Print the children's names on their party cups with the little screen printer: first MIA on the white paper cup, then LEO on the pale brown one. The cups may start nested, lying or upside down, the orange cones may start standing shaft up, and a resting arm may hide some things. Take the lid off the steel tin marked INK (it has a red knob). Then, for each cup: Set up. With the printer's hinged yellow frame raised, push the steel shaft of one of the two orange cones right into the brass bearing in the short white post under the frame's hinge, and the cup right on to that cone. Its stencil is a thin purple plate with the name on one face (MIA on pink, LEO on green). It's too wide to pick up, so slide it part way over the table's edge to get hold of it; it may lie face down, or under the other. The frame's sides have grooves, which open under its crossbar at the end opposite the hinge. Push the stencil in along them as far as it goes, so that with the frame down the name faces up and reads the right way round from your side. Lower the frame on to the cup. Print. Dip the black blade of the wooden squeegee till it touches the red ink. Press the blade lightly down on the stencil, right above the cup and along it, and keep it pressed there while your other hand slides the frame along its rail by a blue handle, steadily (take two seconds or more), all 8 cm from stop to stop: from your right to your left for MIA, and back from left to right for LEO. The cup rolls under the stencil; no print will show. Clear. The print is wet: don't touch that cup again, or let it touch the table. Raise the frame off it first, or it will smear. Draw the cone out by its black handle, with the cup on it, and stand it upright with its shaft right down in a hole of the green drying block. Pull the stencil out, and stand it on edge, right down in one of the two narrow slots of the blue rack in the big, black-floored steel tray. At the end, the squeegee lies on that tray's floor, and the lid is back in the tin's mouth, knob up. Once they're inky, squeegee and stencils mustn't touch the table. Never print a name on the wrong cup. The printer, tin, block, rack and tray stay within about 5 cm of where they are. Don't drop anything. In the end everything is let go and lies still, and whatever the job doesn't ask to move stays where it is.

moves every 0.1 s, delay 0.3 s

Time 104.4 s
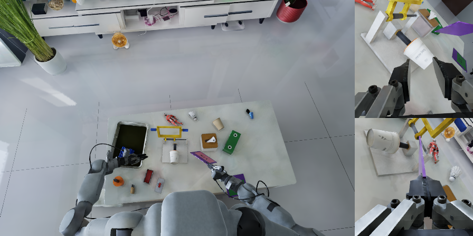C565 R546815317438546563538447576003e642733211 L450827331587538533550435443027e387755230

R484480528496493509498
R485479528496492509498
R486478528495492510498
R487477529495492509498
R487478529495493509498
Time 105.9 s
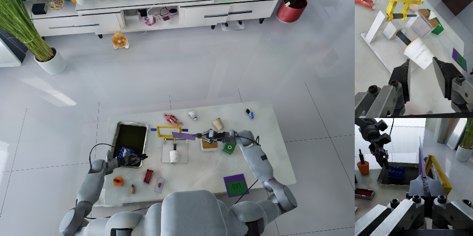C565 R524782352403521513512491599003e626763259 L450827331587538533550435443027e387755230

R483480527491495504498
R482480528492496504498
R480484526492497504498e480488536
R480487525493499503498e484487531
R487494517495500501498
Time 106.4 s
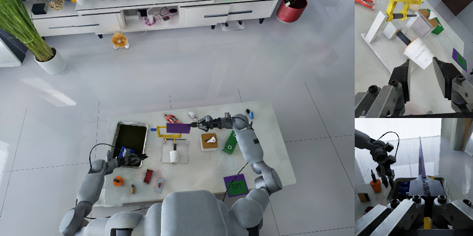C565 R516771365401514499500506600003e614764279 L450827331587538533550435443027e387755230

R488497514496501501498
R488499513497502500498
R487498511498502500498
R490498509498502501498e498494507
R492499508e500493507
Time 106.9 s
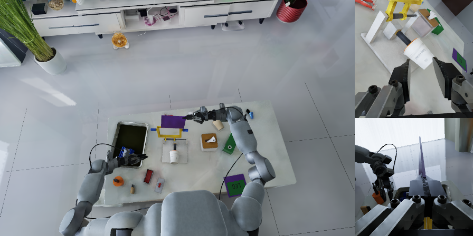C565 R508767374401510497498516599003e607760291 L450827331587538533550435443027e387755230

R496502504
R498503503
R498505502499501500498
R497507501
R497508500
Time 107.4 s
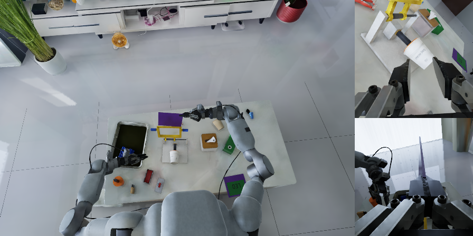C565 R505767377401510498500518598003e606759294 L450827331587538533550435443027e387755230

R497507500
R498505501e503496501
R499502501e504496501
hold
hold
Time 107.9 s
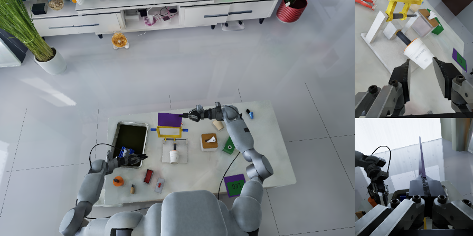C565 R503769378400510499501518598003e605759294 L450827331587538533550435443027e387755230

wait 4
R500502500
R500504500499501500498
R500507499
R500510496
R499510496
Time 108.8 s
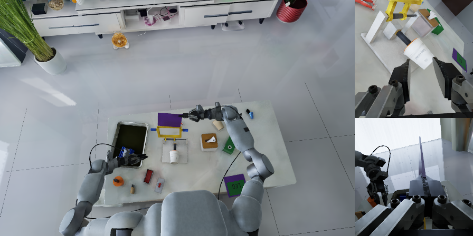C565 R504770378401510499501519598003e606758294 L450827331587538533550435443027e387755230

R499511497
R503508498
R506505498e506495500
R502506498500499498498e506492503
R497507499500499495498
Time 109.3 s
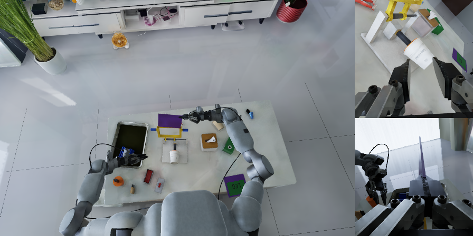C565 R504774377400510500502519598003e606759293 L450827331587538533550435443027e387755230

R494505499500499496498
R495504499501499496498
R494505498500499495498
R492505498500499495498
R495503498500499497498
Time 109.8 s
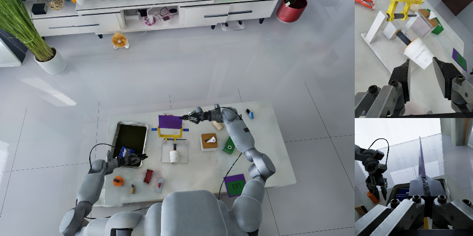C565 R504776377401514499502519598003e607757294 L450827331587538533550435443027e387755230

R498503498
R498503498
R498503499
R499502499
R499502498
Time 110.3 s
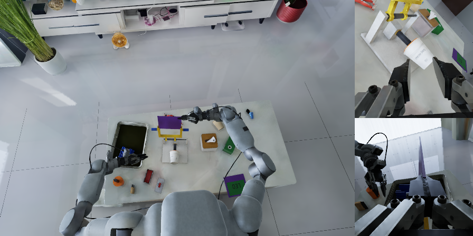C565 R502777377402519498502519598003e607756295 L450827331587538533550435443027e387755230

R499502499
R499502499
R499502499
R499502499
R499502499
R499502499
R499502499
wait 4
R500507498
R500514496
R500525494
R501530494
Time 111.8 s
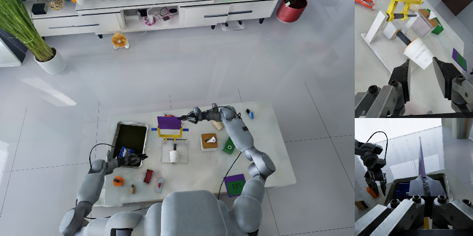C565 R502777377402519498502519598003e607756295 L450827331587538533550435443027e387755230

R501531493
R501527494
R501520496
R501516497
R501513497
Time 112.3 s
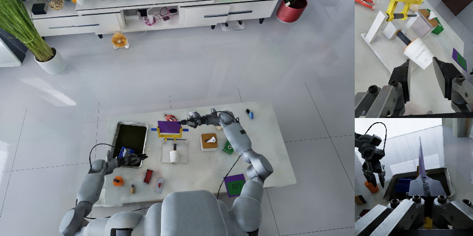C565 R502789374402519498502519598003e605759293 L450827331587538533550435443027e387755230

R500512498
R500510498
R501508498
R501507499e501497502
R501507499e501496503
